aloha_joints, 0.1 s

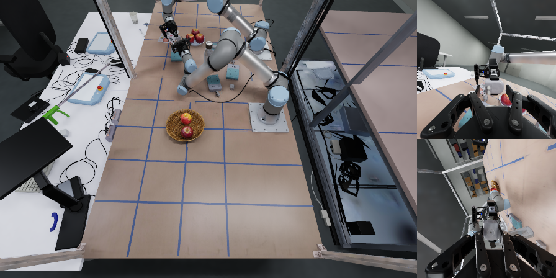R joints 75 -32 45 -18 -36 -69, 661 -181 214, -38 93 -4, -25 -14 -96, 36. L joints -106 -148 -81 51 37 -18, 657 -169 208, 38 -93 2, -89 -35 29, 68. Camera 445 1128 1024, -3 -49 -87, -100 -1 4
[-1.845, -2.585, -1.411, 0.897, 0.647, -0.320, 0.77, 1.315, -0.565, 0.782, -0.313, -0.626, -1.204, 0.41]

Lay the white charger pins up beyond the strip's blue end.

[-1.845, -2.567, -1.419, 0.897, 0.649, -0.327, 0.78, 1.324, -0.569, 0.775, -0.287, -0.621, -1.210, 0.00]
